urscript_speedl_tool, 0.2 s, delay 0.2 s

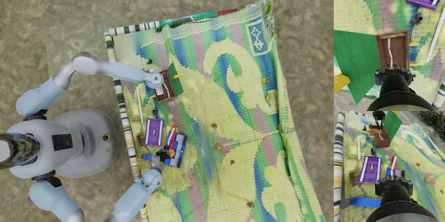R 7 1323 -105, 29 80 53, 96 -26 -13, 10. L -30 1350 342, 14 96 24, -96 19 -21, 19. Camera 1429, 0 100 9, 100 0 0

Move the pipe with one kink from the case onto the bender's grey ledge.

speedl(in_tool([-0.125, 0.104, 0.067, 0.32, -0.17, 0.12]), a=5) # right
rq_move(255) # right
speedl(in_tool([0.000, 0.000, 0.000, 0.00, 0.00, 0.00]), a=5) # left
rq_move(206) # left
